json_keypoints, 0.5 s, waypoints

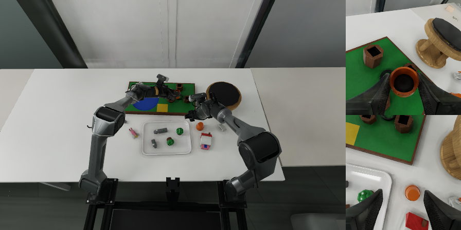R 337 -151 114, 35 11 -93, 23 -97 -3, 65. L 495 -39 104, 37 -78 -50, -71 -58 40, 43. Camera -137 -21 907, 52 0 -86, 0 -100 0
{"right": {"points": [295.3, -163.3, 225.4, 327.3, -109.4, 114.7, 346.5, -191.9, 112.4]}, "left": {"points": [451.5, 55.3, 164.3, 473.2, -57.2, 116.8, 517.6, -20.5, 91.8]}}

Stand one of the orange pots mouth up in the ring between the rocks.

{"right": {"points": [320.9, -172.7, 197.5, 315.5, -129.8, 77.6, 346.1, -209.7, 78.2]}, "left": {"points": [466.0, 42.4, 149.6, 495.7, -61.8, 92.6, 537.2, -37.1, 89.6]}}
